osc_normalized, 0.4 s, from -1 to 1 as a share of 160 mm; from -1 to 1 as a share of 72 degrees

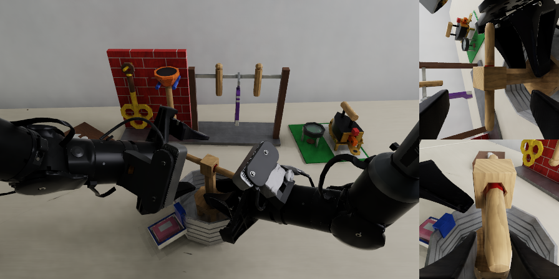R 335 -26 72, 50 78 -36, 84 -54 -1, 29. L 346 12 135, 49 -72 -48, -43 28 -86, 83. Camera 5 -20 452, 78 1 -62, 0 -100 -2

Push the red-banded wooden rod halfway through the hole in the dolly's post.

[-0.006, -0.012, -0.003, 0.000, 0.000, 0.000, 0.41, -0.009, 0.007, 0.006, 0.001, -0.003, -0.001, -0.68]
